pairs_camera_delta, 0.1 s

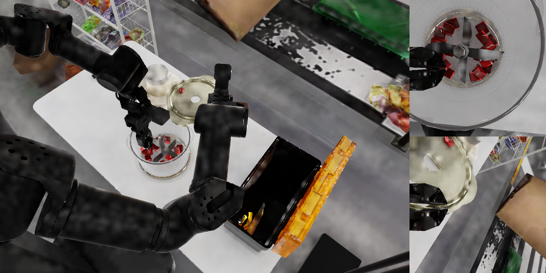R 54 -145 1041, 5 -30 95, 100 8 -3, 6. L -217 32 1083, 6 71 70, -51 62 -59, 0. Camera 1024, 0 -53 -85

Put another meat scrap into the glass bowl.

R: position x=+0 y=+0 z=+0 rotation rx=+0.1 ry=+0.0 rz=+0.0 grip=-6 | L: position x=+0 y=+0 z=+0 grip=+26
